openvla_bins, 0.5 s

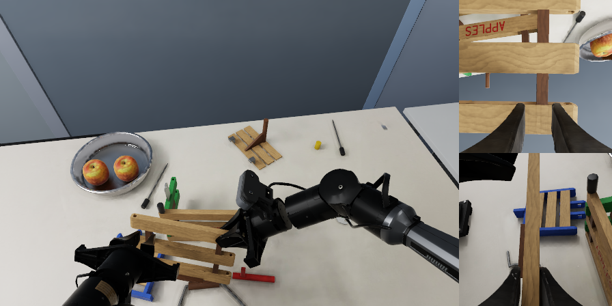R -13 158 563, -82 43 38, 12 -52 85, 12. L -156 160 542, 9 -21 97, -98 -18 5, 22. Camera 746, 0 -65 -76

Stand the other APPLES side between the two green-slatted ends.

128 128 128 128 128 128 0 127 128 127 128 128 129 59
